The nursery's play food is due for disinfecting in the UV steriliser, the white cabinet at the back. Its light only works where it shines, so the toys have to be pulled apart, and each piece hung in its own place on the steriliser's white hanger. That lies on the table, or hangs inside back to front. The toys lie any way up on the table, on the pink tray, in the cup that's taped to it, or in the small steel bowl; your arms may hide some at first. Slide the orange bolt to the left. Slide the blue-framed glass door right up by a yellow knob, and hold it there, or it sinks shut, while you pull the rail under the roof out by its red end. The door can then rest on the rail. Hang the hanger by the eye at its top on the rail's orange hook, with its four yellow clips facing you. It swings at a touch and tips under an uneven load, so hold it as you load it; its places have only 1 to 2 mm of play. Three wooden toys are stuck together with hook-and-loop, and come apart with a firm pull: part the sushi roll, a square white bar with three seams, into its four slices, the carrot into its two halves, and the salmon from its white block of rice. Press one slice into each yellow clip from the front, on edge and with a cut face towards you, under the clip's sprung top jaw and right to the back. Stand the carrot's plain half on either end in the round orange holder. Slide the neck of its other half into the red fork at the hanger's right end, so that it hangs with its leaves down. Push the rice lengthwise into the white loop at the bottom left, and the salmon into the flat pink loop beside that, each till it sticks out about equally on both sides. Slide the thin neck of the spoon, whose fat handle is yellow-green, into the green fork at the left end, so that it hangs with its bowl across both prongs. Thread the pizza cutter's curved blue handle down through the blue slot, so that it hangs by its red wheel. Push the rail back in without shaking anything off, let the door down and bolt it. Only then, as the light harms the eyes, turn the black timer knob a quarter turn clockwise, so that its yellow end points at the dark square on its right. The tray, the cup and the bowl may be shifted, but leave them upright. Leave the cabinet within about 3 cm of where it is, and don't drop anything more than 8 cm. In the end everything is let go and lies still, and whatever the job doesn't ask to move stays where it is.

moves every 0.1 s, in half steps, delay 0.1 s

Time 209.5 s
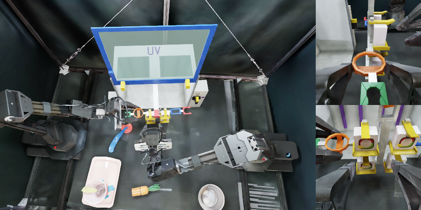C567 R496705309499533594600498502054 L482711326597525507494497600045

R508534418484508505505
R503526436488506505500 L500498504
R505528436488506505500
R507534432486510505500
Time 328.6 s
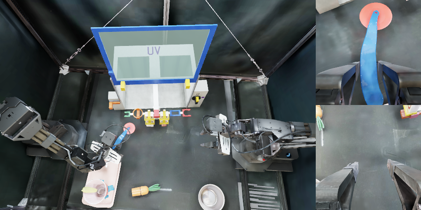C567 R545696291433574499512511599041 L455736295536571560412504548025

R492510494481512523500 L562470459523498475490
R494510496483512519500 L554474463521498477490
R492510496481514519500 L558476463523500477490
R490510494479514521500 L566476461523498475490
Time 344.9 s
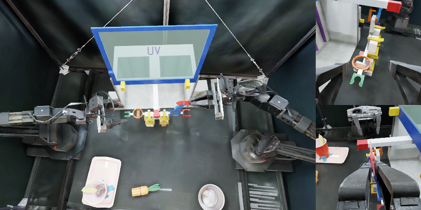C567 R529665319403523499500503600002 L468694320592536517478510597061

R492504502494500500499 L504518502496498506500
R492504502494500500499 L504518504496498506500
R492504502494500500499 L504518502498500506500
R492504502494500500499 L504518502498500506500
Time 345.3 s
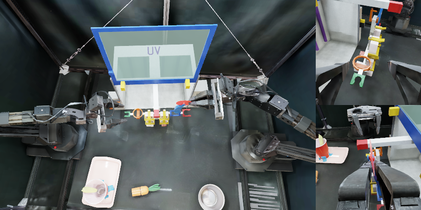C567 R529664319403523500500503600002 L468694320592535518477510597061

R492504502494500500499 L506518500496500506500
R492504502494498500499 L506518500496500506500
R492504502494498500499 L506518500496500506500
R492504502494500500499 L506518500496500506500
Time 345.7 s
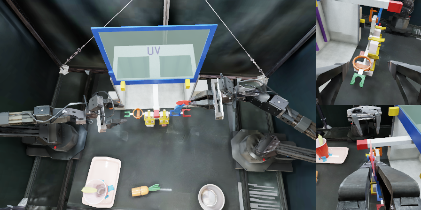C567 R529665319403523499500504600002 L468694320592536518478510597061

R492504504494500500499 L506518500496500504500
R492504504494500500499 L506518500496500504500
R492504504 L506518500496500504500
R492504504494500500499 L504518502496498506500
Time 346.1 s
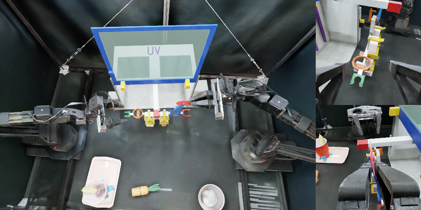C567 R529665319403523499500504600002 L468694320592535517478510597061

R492504504494500500499 L504518502496498506500
R492504504 L504518502496500506500
R492506504494500500499 L506518500496500506500
R492504504494500500499 L506518500496500506500
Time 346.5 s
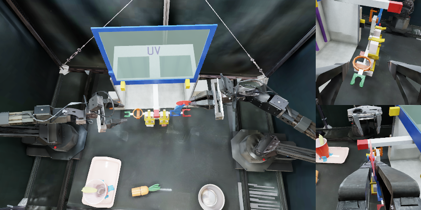C567 R529665319403523499500504600002 L468694320592535517478510597061

R492504504494500500499 L504518502496498506500
R492506504494500500499 L504518500496500506500
R492506504 L504518502496500506500
R489502515496496500499 L502520500
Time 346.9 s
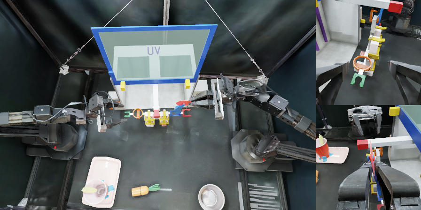C567 R529664319403523499500504600002 L468694320592535517478510597061

R485500525500492502499 L502522502498500504500
R483506531502492502499 L492530506500504502500
R482512533500492502499 L484536509504508500500
R485514523496496502499 L481544513504508496500
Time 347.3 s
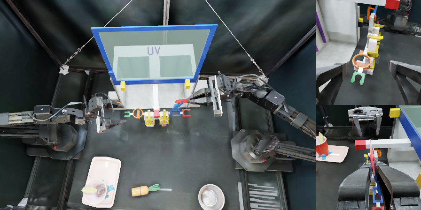C567 R527665322403523495495500600002 L466696320593535515482505598061

R491514514494498502499 L485546513502508494500
R492508508 L487542513500508494500
R494508506494500500499 L495540512498508496500
R494508506494500500499 L498538508498506498500
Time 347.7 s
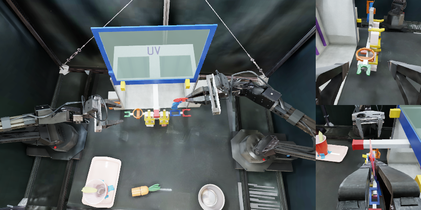C567 R527666323403522494493499600002 L463701322595529511488500599061

R494508508494502500499 L500536506498506500500
R494508506494500500499 L500532506498504500500
R494506506494500500499 L498532510498504500500
R494506506494500500499 L500526508
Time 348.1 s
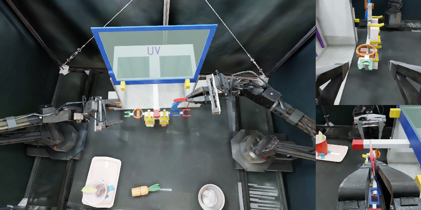C567 R527666323403522494493499600002 L463704323596527508493497600061

R494506508494502500499 L500524506
R494504506494500500499 L502526506496502502500
R494506506494502500499 L502524506
R494504506494502500499 L502520506494500502500
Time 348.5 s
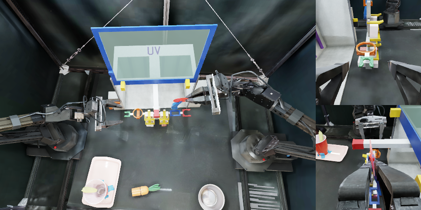C567 R527666323403522493493499600002 L463706323596526506495496600061

R494504506494502500499 L502516504494498502500
R496504506494500500499 L500516504494498502500
R496504504492500500499 L502514504492498502500
R494504504494500500499 L502514502492498504500
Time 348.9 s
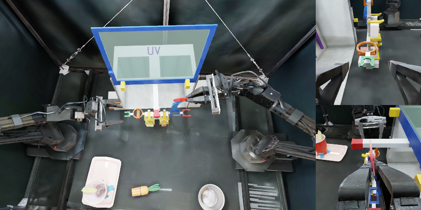C567 R527666323403523494493499600002 L463706323597525506495496600061

R494504506494502502499 L500516504492498504500
R494502506494502502499 L502514502494498504500
R494504506492500500499 L502512504494498502500
R494504504492500500499 L502512502494498502500
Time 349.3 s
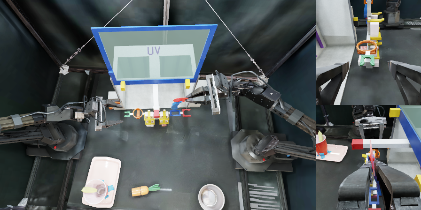C567 R527666323403522494493499600002 L463707324596526507494496600061

R496506506494500500499 L502512502494500502500
R496504506494502500499 L502514500494500502500
R494502506494502502499 L502514502494500502500
R494504506494502500499 L502514502492498504500
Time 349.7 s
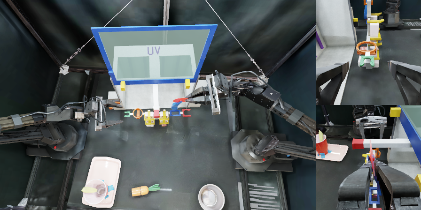C567 R527666323403523494493499600002 L463706323597525506495496600061

R494504506494502500499 L502514504494498504500
R496504504494500500499 L502516504494498504500
R494504506494500502499 L502512502494498502500
R494502504494500502499 L502512502492498502500
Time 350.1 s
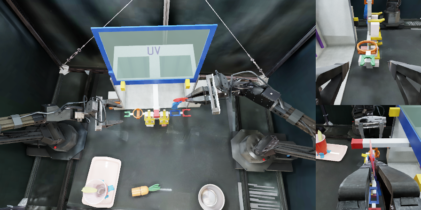C567 R527666323403523494493499600002 L463706324596526507494496600061

R494506506492502500499 L502514502492500502500
R496506506492502500499 L502512502494500502500
R494504504494500500499 L502514502494498502500
R494504504494500500499 L502514504494498504500
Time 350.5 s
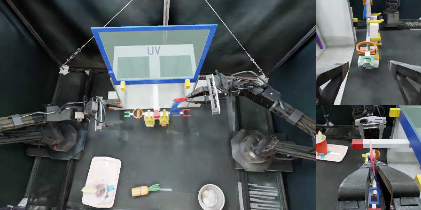C567 R527666323403522494493499600002 L463706324597525506494496600061

R494504504494500500499 L502514504492498504500
R496504506494502500499 L502514502492500504500
R494502506494502502499 L502514502494498502500
R494504506492502502499 L504510504
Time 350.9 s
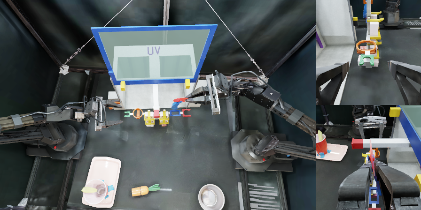C567 R527666323403523494493499600002 L462707323596526506495496600061

R494504506492500500499 L504512502494498502500
R496504506494500500499 L502516500492500504500
R496506504494500500499 L502514502492500504500
R494504506494502500499 L502514502492500504500
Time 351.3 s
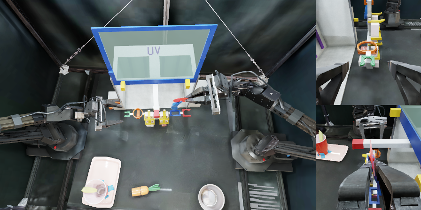C567 R527666323403522493493499600002 L463707323596526506495496600061

R494506506494502500499 L502512504494498502500
R494504504494502500499 L502512506494498502500
R494502504494500502499 L502510506494498502500
R496504504494500500499 L502512504494498502500
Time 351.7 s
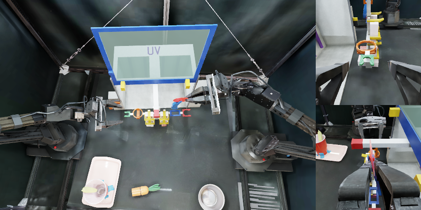C567 R527666324403523494494499600002 L462707323596526506495496600061

R496504502492500500499 L502510506494498502500
R494504504494500500499 L502512504494498502500
R494502504494500502499 L502512504494498502500
R494502504494500502499 L502512504492498502500
R496504504492500500499 L502512504492498502500
